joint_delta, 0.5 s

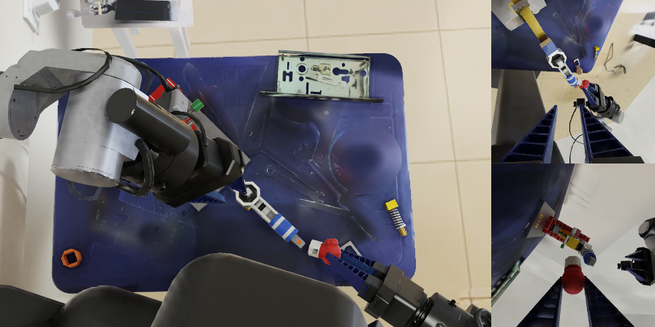R joints 18 -38 7 -96 -129 68 33, 210 -127 181, 27 95 -15, -45 26 86, 29. L joints -71 75 -47 -138 101 68 -26, 242 49 336, 3 -45 -89, 56 -73 39, 32. Camera 138 -1 1166, 18 5 -98, 28 -96 0

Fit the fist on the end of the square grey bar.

R625573490469423464528471 L500500500500500500500499
